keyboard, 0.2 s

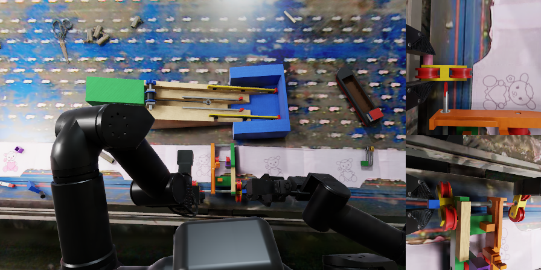R 84 1080 62, -52 86 0, 1 0 100, 12. L -112 1061 34, 0 100 -7, 100 0 0, 38. Camera 1102, -7 97 24, 100 7 0

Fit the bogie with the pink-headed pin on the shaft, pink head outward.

R> x12 L> d3 x13
